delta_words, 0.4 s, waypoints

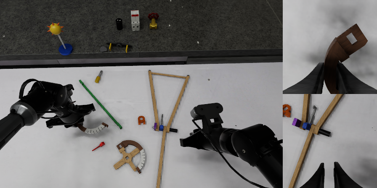R 164 578 169, -21 91 35, 97 15 20, 9. L -224 641 236, 0 100 3, 91 -2 40, 14. Camera 710, 0 88 48, 100 0 0

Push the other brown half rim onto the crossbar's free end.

R left 15 up 3 near 5 ccw 14 tipright 2 close 1 L right 17 up 43 near 54 tipaway 3 cw 6 tipright 1 close 14
